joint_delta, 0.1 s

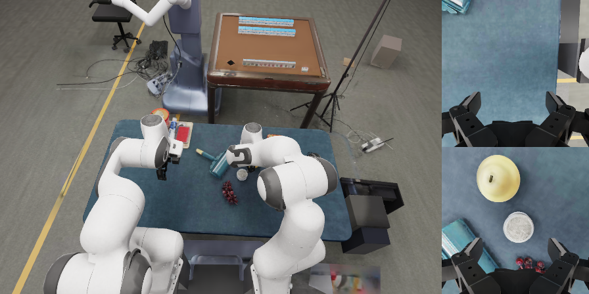R joints 20 10 -5 -137 2 148 28, 490 -112 118, 2 1 -100, -86 -51 -2, 85. L joints 0 -41 -1 -155 0 113 46, 324 249 308, -2 1 -100, -100 2 2, 85. Camera -186 -8 1255, 57 2 -82, 7 -100 2

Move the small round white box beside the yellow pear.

R503484496482487490507499
